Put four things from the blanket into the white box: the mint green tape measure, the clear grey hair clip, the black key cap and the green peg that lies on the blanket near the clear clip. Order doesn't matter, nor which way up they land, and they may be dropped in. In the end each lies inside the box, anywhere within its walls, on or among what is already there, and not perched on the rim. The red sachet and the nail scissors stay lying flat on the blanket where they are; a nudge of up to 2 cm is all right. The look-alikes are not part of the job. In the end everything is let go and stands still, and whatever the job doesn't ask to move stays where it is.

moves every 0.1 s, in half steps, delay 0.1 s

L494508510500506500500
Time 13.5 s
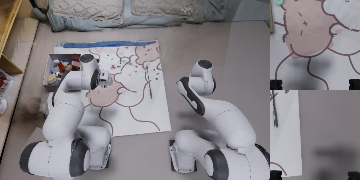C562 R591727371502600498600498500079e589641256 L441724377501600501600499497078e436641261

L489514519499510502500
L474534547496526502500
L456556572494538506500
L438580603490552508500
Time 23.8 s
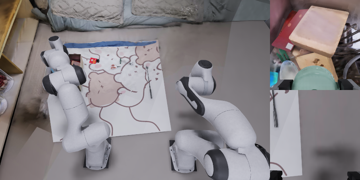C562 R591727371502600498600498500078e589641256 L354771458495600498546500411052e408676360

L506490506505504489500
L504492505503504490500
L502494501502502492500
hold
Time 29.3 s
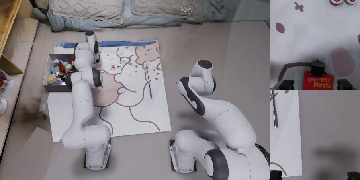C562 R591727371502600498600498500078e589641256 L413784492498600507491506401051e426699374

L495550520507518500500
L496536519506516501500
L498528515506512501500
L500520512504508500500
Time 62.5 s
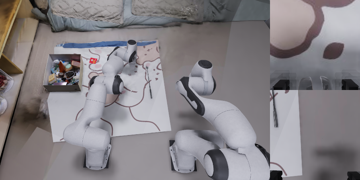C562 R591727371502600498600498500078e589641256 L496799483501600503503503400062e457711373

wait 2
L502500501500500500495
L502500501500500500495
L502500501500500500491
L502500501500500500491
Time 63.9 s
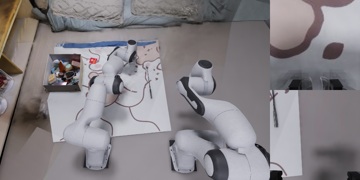C562 R591727371502600498600498500078e589641256 L496799483501600503503503400032e457711373

L502488501500500500506
L498464499
L495440497
L473412486498498499500
L449392472496494500500
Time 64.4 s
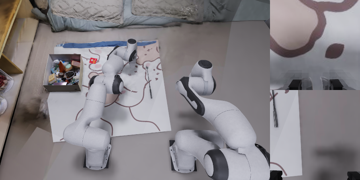C562 R591727371502600498600498500078e589641256 L496795484501600505503505400032e457708373

L411384451496490500500
L381384435493488500500
L361388420494486499500
L356394410492484498500
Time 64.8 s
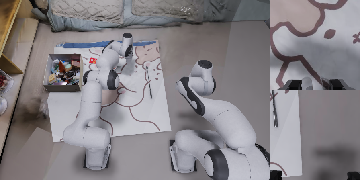C562 R591727371502600498600498500078e589641256 L485779483500600505507505400032e451692371

L356402406493482496500
L360408403496484495500
L357424404497484493500
L354440405497484493500
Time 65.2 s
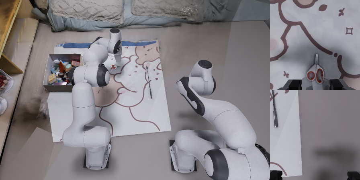C562 R591727371502600498600498500078e589641256 L461764475498600503518503402032e440671363

L345464404497484493500
L340482405499484495500
L336494408499482495500
L336500408500482496500
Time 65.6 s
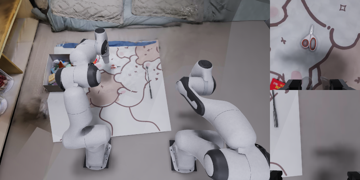C562 R591727371502600498600498500078e589641256 L437757464498600501528502404032e431659353

L337500410500482496500
L339498411500482496500
L339494414501482494500
L340492417501482494500
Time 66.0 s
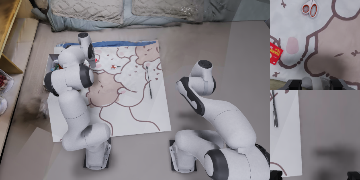C562 R591727371502600498600498500078e589641256 L410758453498600500539500408032e424654347

L342492418503482495500
L342494421503482495500
L349500425503482495500
L356506429503484495500
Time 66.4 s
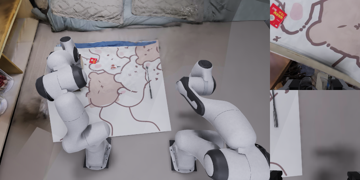C562 R591727371502600498600498500078e589641256 L383758441498600499550500413032e418652342

L379524441503488495500
L399540450503492495500
L431560467505496496500
L450576482
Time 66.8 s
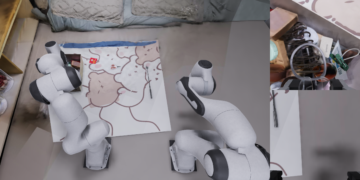C562 R591727371502600498600498500078e589641256 L362759431498600498557499418032e412652339

L472570492505502496500
L480560498503504495500
L489538503503504495500
L492518505505504496500
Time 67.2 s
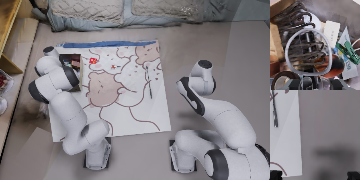C562 R591727371502600498600498500078e589641256 L358768429499600498557499418032e409655342

L493508508505504496500
L493504508505504496500
L494504506505502496500
L494504506
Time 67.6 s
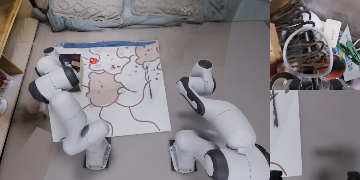C562 R591727371502600498600498500078e589641256 L357769429499600498557499418032e408656342

L492504505
L493506503
L495506504
L498506503
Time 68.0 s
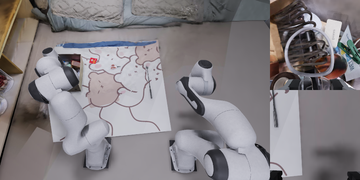C562 R591727371502600498600498500078e589641256 L357769429501600500557500418032e408656342

L500504504
hold
hold
hold
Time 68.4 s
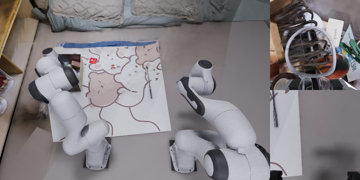C562 R591727371502600498600498500078e589641256 L356770429501600500557500418032e408656343

hold
hold
L503500499499500502520
L503500499499500502520
L503500499499500502512
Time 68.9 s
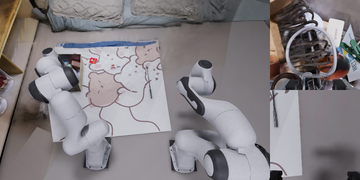C562 R591727371502600498600498500078e589641256 L356770430501600500557500417046e408656343

hold
hold
hold
hold
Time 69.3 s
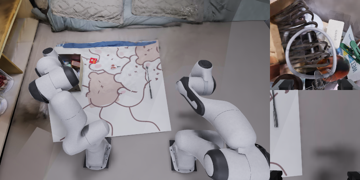C562 R591727371502600498600498500078e589641256 L357770430501600500556500417051e408656343

L498500496
L498488496
L499478497
L499446497
L502416497
L503380495498500499526
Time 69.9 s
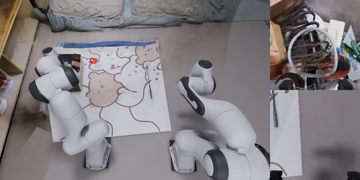C562 R591727371502600498600498500078e589641256 L356768431500600501556500417051e408656342

L503356490498500499526
L506354487498500499514
L508364486
L508398486
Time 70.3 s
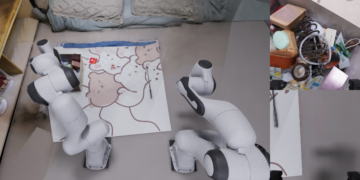C562 R591727371502600498600498500078e589641256 L356750431500600501556501417078e411651337

L508430486
L507462488
L506482490
L505492491
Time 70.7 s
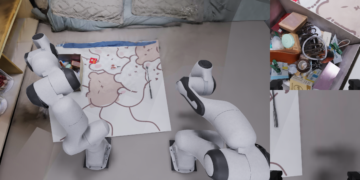C562 R591727371502600498600498500078e589641256 L356740431500600501556501417078e414647333

L505492491
L505492491
L504492493
L503490495
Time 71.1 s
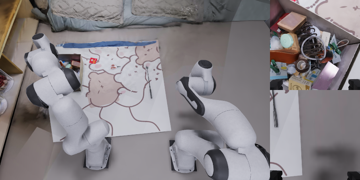C562 R591727371502600498600498500078e589641256 L356740430500600500556500417078e414647333

L503492495
L502494497
L502496497
hold
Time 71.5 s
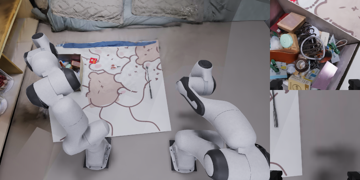C562 R591727371502600498600498500078e589641256 L356739430500600500556500417078e414647333

hold
L501504498
L501504498
L501504498
L501504498
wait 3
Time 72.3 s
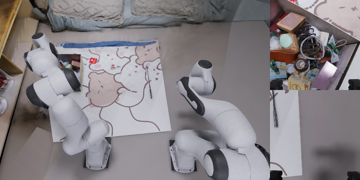C562 R591727371502600498600498500078e589641256 L357739430500600500556499417078e414647332

hold
hold
hold
hold
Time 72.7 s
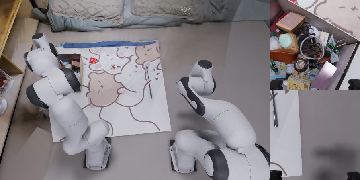C562 R591727371502600498600498500078e589641256 L357739429501600499556499417078e414647332

hold
hold
hold
hold
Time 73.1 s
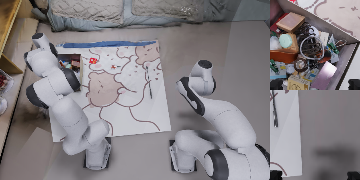C562 R591727371502600498600498500078e589641256 L357739429501600500556499417078e414647332

hold
hold
hold
hold
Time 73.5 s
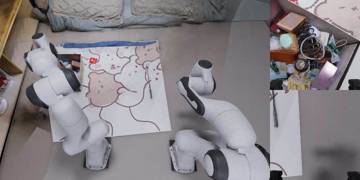C562 R591727371502600498600498500078e589641256 L357739430500600500556500417078e414647332

done
